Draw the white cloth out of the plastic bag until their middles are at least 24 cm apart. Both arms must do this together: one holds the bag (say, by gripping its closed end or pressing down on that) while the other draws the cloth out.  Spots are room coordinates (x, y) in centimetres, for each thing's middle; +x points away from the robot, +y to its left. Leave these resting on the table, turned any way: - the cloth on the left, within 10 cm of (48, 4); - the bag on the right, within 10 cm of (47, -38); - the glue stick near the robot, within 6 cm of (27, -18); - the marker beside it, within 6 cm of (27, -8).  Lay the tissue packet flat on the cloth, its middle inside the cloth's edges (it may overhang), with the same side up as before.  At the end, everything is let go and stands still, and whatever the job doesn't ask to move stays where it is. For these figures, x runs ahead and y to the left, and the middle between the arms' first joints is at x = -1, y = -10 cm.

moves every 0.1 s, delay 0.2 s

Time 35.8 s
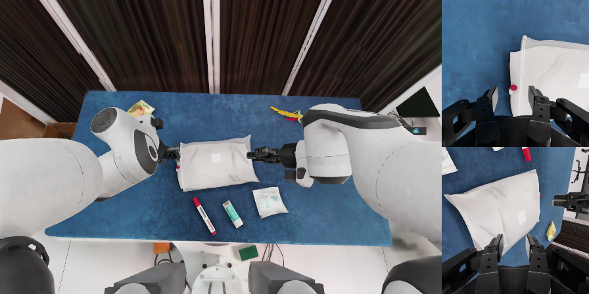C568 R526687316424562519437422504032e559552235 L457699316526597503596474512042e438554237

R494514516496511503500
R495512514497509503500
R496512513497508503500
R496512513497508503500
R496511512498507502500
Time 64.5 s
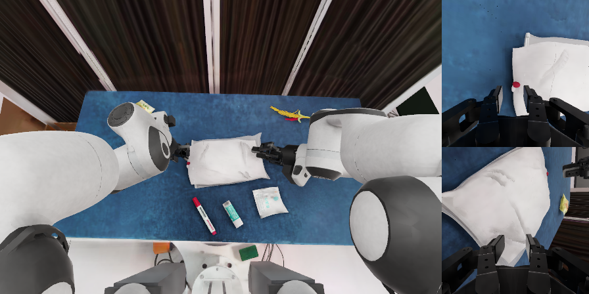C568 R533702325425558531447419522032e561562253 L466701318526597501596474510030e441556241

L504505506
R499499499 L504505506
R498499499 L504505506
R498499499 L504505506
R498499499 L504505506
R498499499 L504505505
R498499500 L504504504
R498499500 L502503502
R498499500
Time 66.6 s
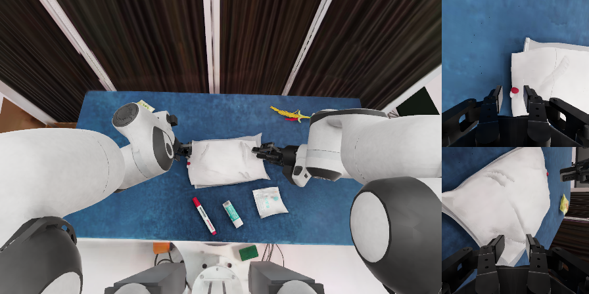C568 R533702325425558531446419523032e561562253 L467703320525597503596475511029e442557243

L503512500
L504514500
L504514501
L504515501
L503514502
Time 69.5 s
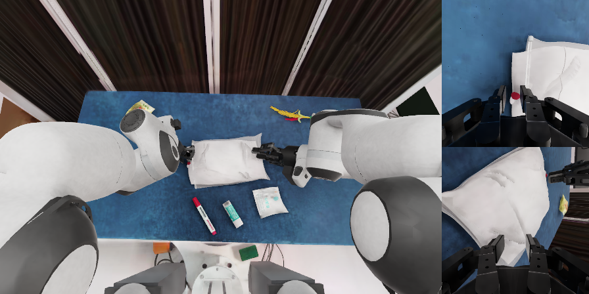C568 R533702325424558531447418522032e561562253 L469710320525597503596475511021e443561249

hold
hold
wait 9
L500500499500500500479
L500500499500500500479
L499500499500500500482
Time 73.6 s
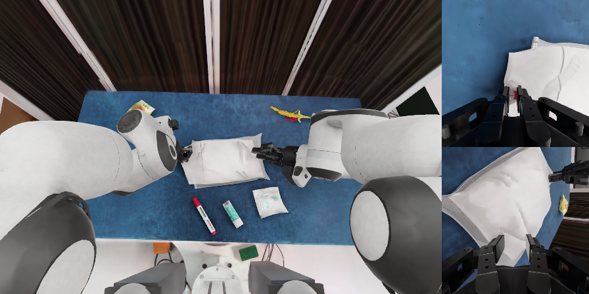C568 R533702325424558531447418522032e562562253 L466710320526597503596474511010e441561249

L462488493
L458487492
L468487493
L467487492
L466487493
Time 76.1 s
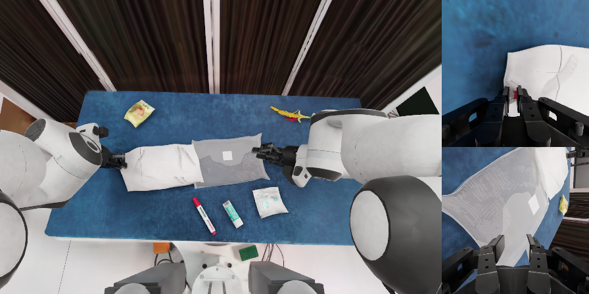C568 R533702325424558531447418522032e562562253 L411710314524597504596475513010e424559246

L494489505
L496490505
L498490505
L500490505
L501490505
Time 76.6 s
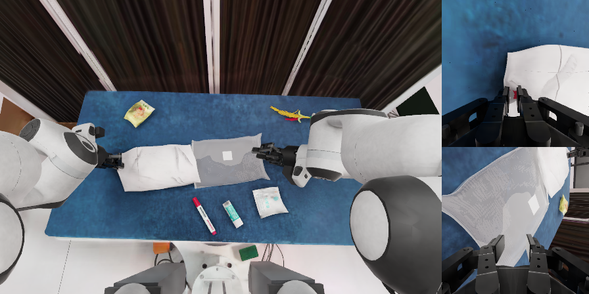C568 R533702325424558531447418522032e562562253 L409710313524597504596475512010e423559246

L501490505
L501491505
L501493503
L501495501
L502497500
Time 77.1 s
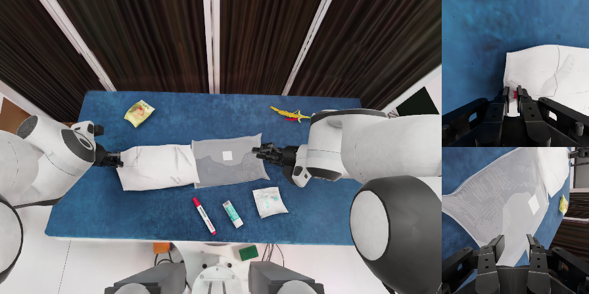C568 R533702325424558531447418522032e562562253 L409708315526597503596474511010e423559245

L502498499
L502498499
L502498499
L502498499
L502498499
L502498499
L502498499
L501498499
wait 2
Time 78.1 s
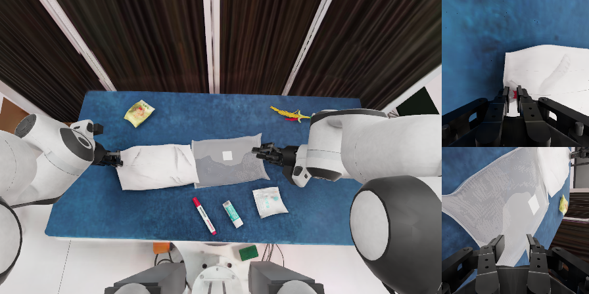C568 R533702325424558531447418522032e562562253 L409707315526596503596474510010e423559245

hold
hold
hold
R500480500
R500459500
R508449487
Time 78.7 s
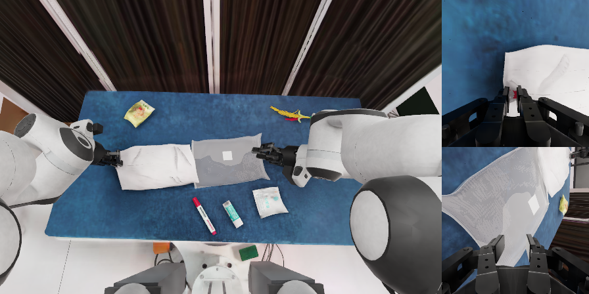C568 R533702325424558531447418522032e562562252 L409707315526597503596474511010e423559245

R516442474
R523452460
R525464450
R521475450
R519481449
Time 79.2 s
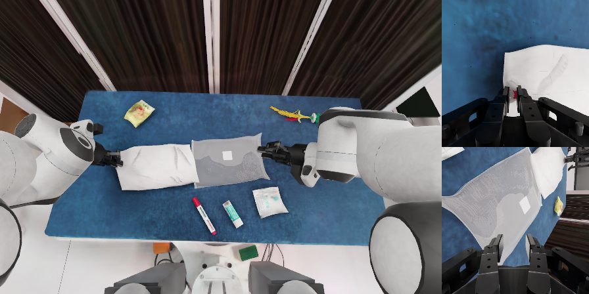C568 R537693321425559530445419521032e563557244 L409707315526597503596474511010e424559245

R518483450
R516483455
R516483455502500503500
R517483454502500503500
R515484457503500502500
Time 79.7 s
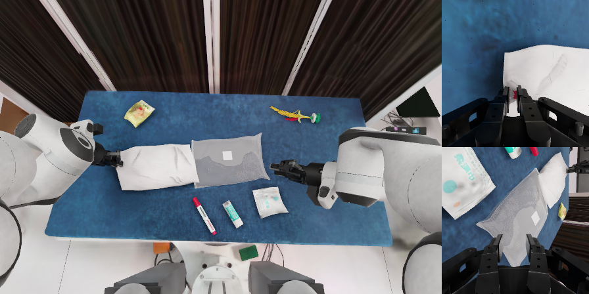C568 R547693305426560530445420524032e566553235 L409707315526597503596474511010e424559244

R516485456503500502500
R515485455503500502500
R513485459503500502500
R513490460503500502500
R511493462503500502500
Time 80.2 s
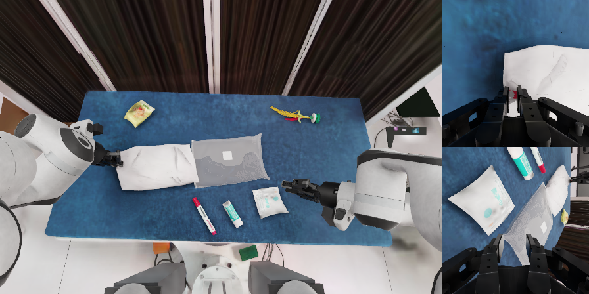C568 R555694291425560530446420524032e569551230 L409707315526597503596474511010e424559244

R510496465503500502500
R504494476503500502500
R501496481502500502500
R500498484502499502500
R499500485502499502500
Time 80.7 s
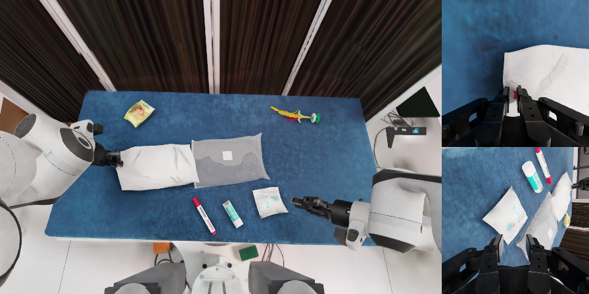C568 R562696279426559531446420524032e572551227 L409707315526597503596474511010e424559244

R500501485502499502500
R499499488501499503500
R498498490501499503500
R498498491
R499498492
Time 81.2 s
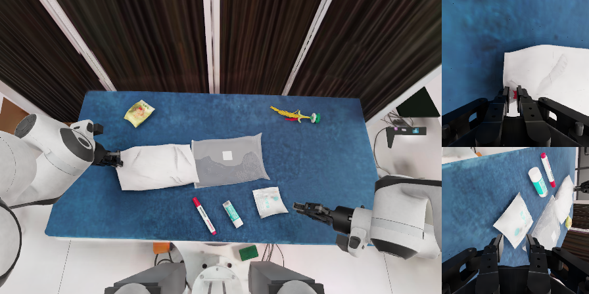C568 R563699275426559531446419524032e574551229 L409707315526597503596474511010e424559244

R500498493
R500497494
R500497496
R499495498
R498493499
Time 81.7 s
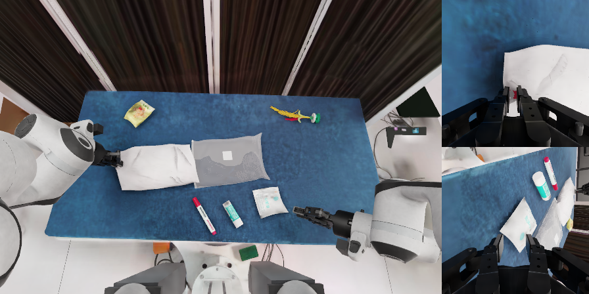C568 R564701273425559530446419524032e575553232 L409707315526597503596474511010e424559244

R498492500
R498492501
R498491501
R498492501
R498492501
R498492501
R498491501
R498491501
R499492501
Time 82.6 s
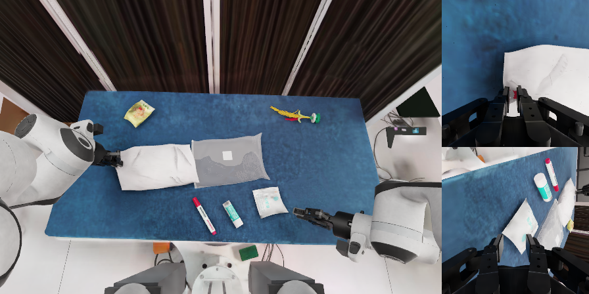C568 R564702272425559530446419524032e576553232 L409707315526597503596474511010e424559244

R499493500
R499493500
R499493500
R499493500
R499493500
R499494501
R499494501
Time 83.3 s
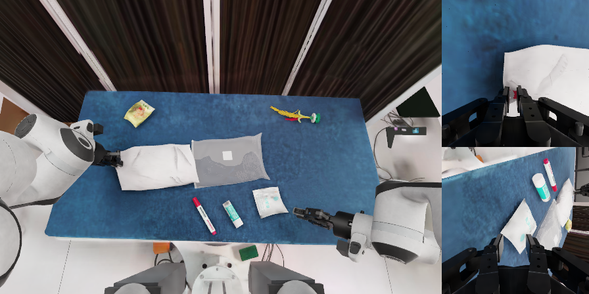C568 R564701272424558530447419523032e576553232 L409707315526597503596474511010e424559244

R499495501
R499495501
R499496501
R499496501
R499496501
R499496501
R499496501
R499496501
R499497500
R499498499
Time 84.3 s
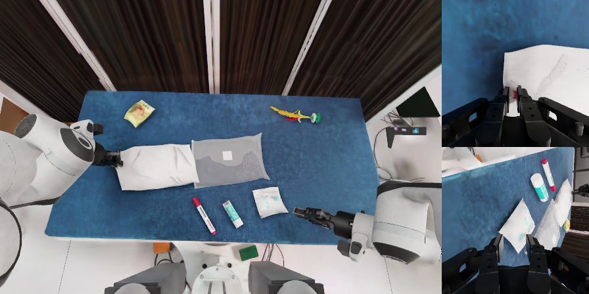C568 R564701272424557530447418522032e576553232 L409707315526597503596474511010e424559244

R498499498
R498499498
R498499498
R498499498
R498499498
R498499498
R498499498
R498499498
R499500498
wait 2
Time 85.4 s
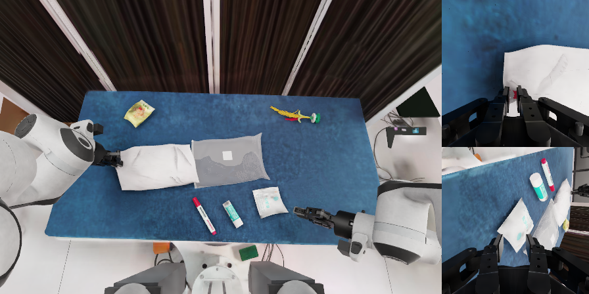C568 R564700272424557531447418522032e576552231 L409707315526597503596474511010e424559244

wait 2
R499505500
R498509501
R497514502
R496518502
R497518503
R497519504
R498520505
R499520507
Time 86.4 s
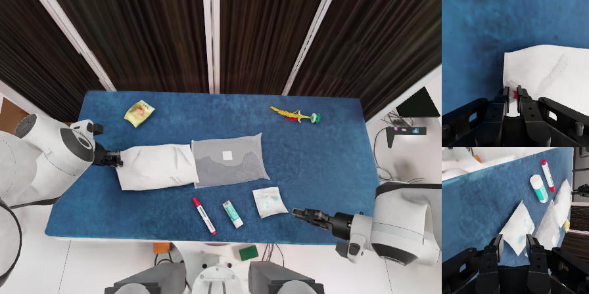C568 R563701271424557531448418523032e576553233 L409707315526597503596474511010e424559244

R499521508
R499521508
R499522508
R499520508
R500517507
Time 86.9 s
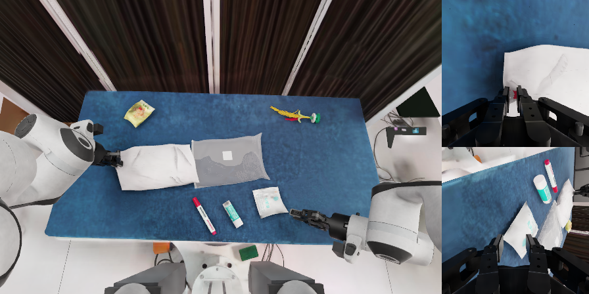C568 R562704271424557531448418523032e577555236 L409707315526597503596474511010e424559244

R500514507
R501512507
R500511507
R500511507
R500511507
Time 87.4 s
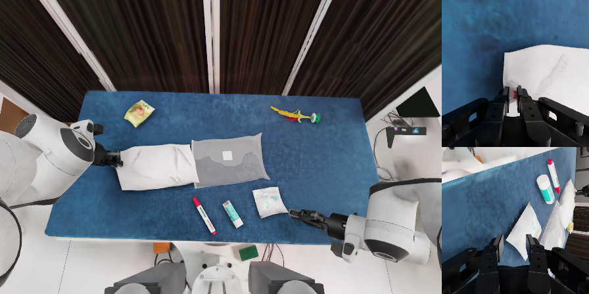C568 R562706271424557530448418523032e578556239 L409707315526597503596474511010e424559244

R500511507
R500511507
R500511507
R500510505
R499508503
R499505502
R499502501
hold
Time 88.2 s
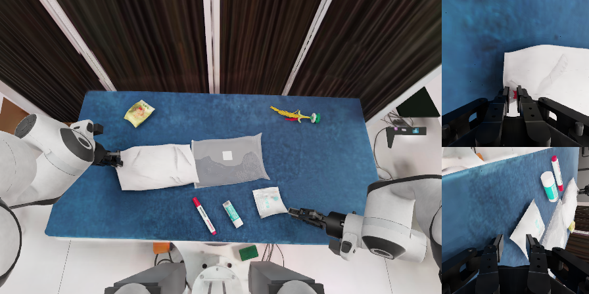C568 R562709273424557531447418522032e578558242 L409707315526597503596474511010e424559244

hold
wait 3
R497499502
R495500503
R493500504
R492501504
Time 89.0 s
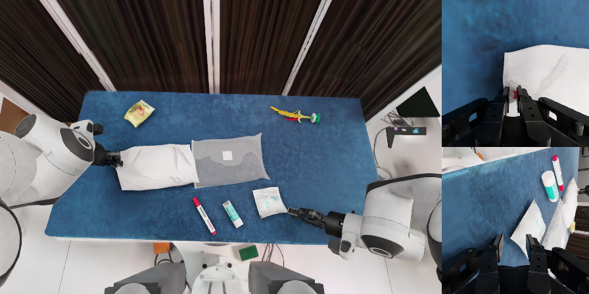C568 R561709273424557531447418522032e578559243 L409707315526597503596474511010e424559244

R491501503
R491501502
R491501501
R491501501
R494501499
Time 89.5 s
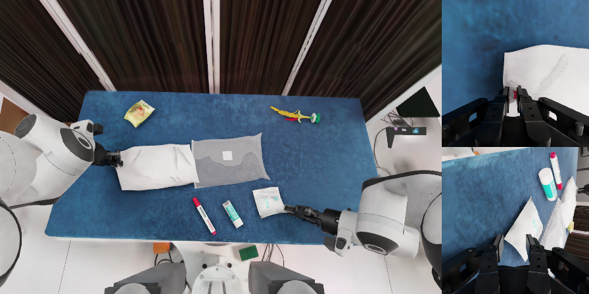C568 R558709276424557531448417522032e577559244 L409707315526597503596474511010e424559244

R497502497
R499502496
R500502496
R500502496
R500501496
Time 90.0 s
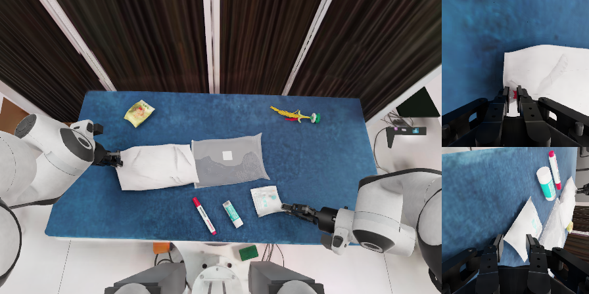C568 R556709277423556531448417522032e576559244 L409707315526597503596474511010e424559244

R500501496
R500501496
R500501496
R500501496
R500501496
R500501497
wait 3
R500499499500500499468
R500499499500500499468
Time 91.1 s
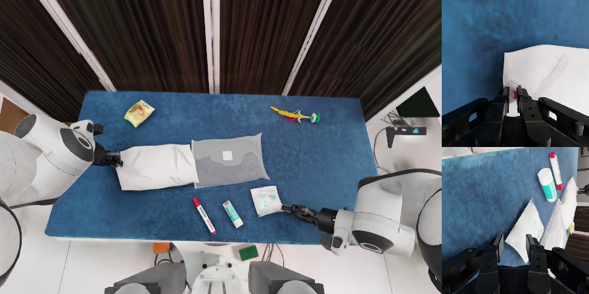C568 R556710276424557531448418522032e576559244 L409707315526597503596474511010e424559245

R500499499500500499472
R500498501501501500481
R500497502501501500490
R500497502501500500495
R500497502
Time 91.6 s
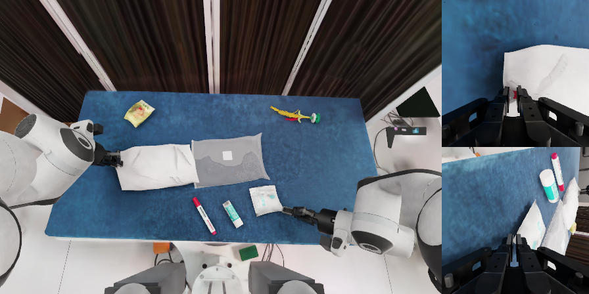C568 R556710275424558530447418523004e576559244 L409707315526597503596474511010e424559245

R501497502
R501497502
R501497502
R501497502
R501497502
R501497502
R501474502
R501452501
R494433502
R488422503
R472436505
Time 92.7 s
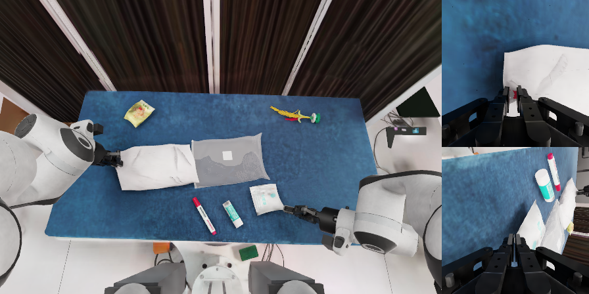C568 R557705276424557530447418522002e574556238 L409707315526597503596474511010e424559245

R460455506
R452474504
R449488506
R450496508497501500498
R452500510497501501498
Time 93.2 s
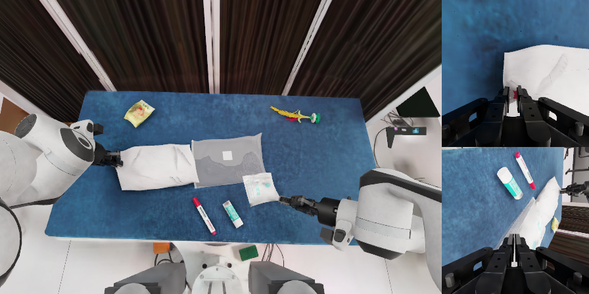C568 R546687281424557532446418520002e566547213 L409707315526597503596474511010e424559245

R467501507497501501498
R468501508498502501498
R466502511498502500498
R459502514
R467502511
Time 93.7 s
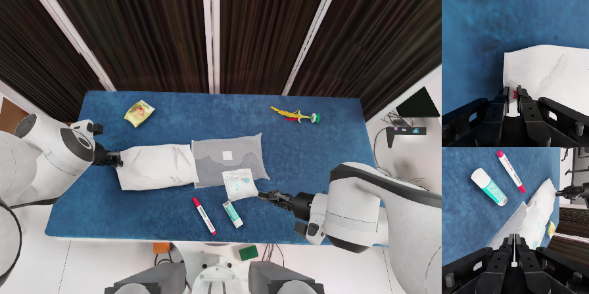C568 R531686284424557532447418520002e561546211 L409707315526597503596474511010e424559245

R466503514
R464504517
R458505520497501501498
R466506516
R464507517497500501498
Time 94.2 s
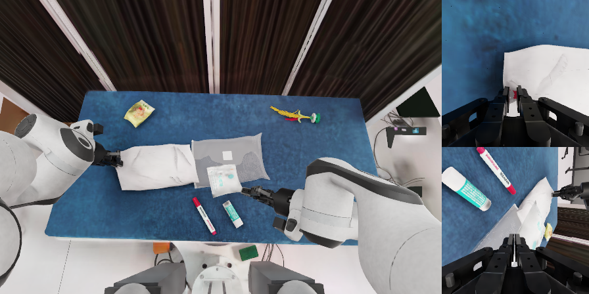C568 R518685287425557532446418520002e558546212 L409707315526597503596474511010e424559245

R462507519497501501498
R456507521497501501498
R465507517
R463508517
R461509519
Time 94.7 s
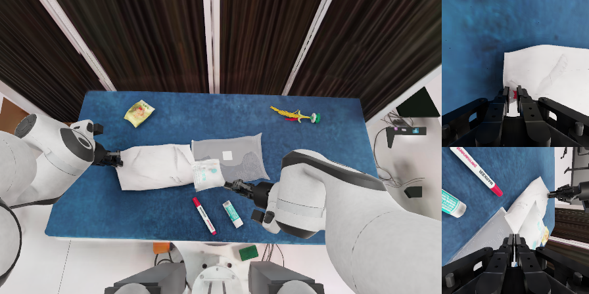C568 R504685292424557532447418520002e554547217 L409707315526597503596474511010e424559245

R455508521
R464508517
R462509518
R460509520
R454509522
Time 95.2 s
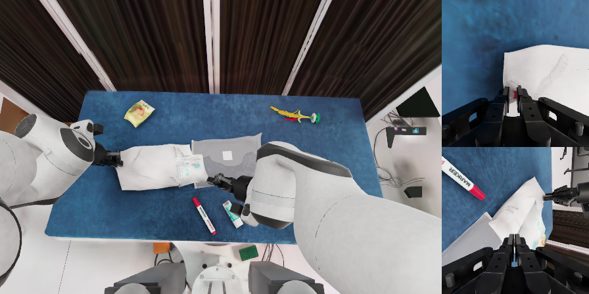C568 R491685296424557531447418520002e550549223 L409707315526597503596474511010e424559245

R463509518
R461509519
R459510520
R454509523
R463509519
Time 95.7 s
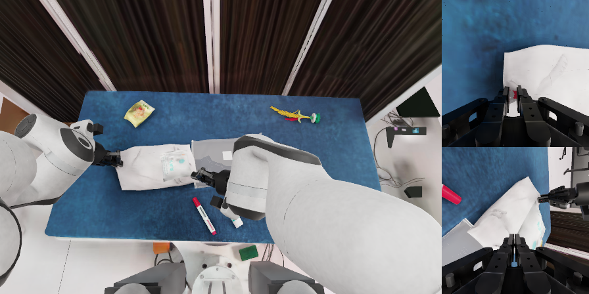C568 R478686300424557531447418521002e546551229 L409707315526597503596474511010e424559245

R461515519
R461519520
R460522520
R467521518
R475526515
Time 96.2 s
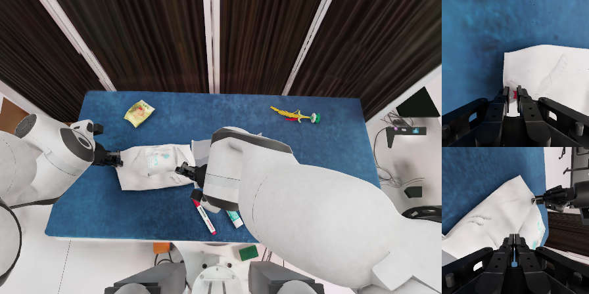C568 R465687304424557531447418522002e541554235 L409707315526597503596474511010e424559245

R484528514
R488529512
R491527512
R492521511
R493517511
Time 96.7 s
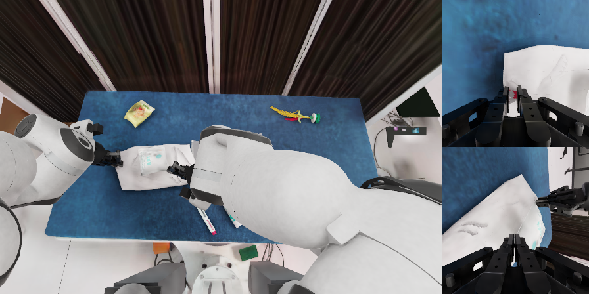C568 R458694306424558530446419522002e536559243 L409707315526597503596474511010e424559245

R494515511
R494515510
R495515509
R495514509
R495513509
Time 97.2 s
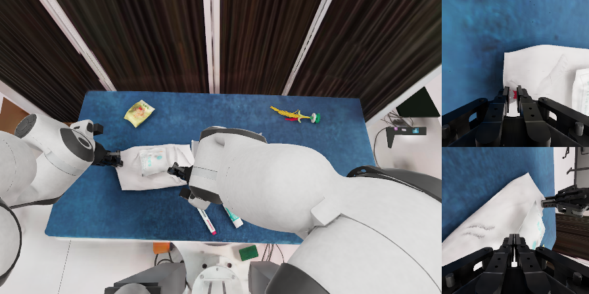C568 R458698307425559530446419523002e535562246 L409707315526597503596474511010e424559245

R494512510
R494510510
R494508509
R494506509501501503498
R494505509501501503498
